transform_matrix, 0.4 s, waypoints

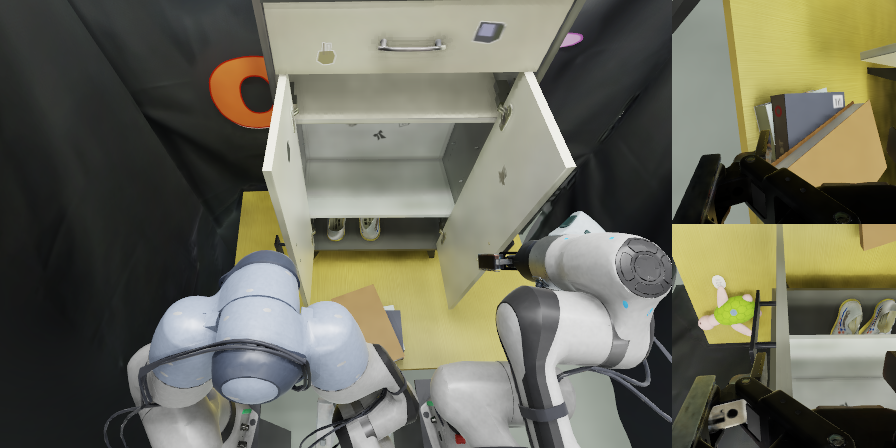R 245 -360 638, 46 3 -89, 0 100 3, 88. L 89 3 226, 65 28 -70, 75 -8 66, 88. Camera -87 -12 1343, 53 0 -85, -3 -100 -2
right matrix: -0.886 0.000 0.463 0.245 0.014 1.000 0.026 -0.360 -0.463 0.030 -0.886 0.638; gripper: 0.088
left matrix: -0.130 0.747 0.652 0.089 0.956 -0.079 0.281 0.003 0.261 0.660 -0.704 0.226; gripper: 0.088

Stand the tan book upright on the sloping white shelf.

left matrix: 0.006 0.330 0.944 0.072 0.997 -0.074 0.019 -0.040 0.076 0.941 -0.329 0.182
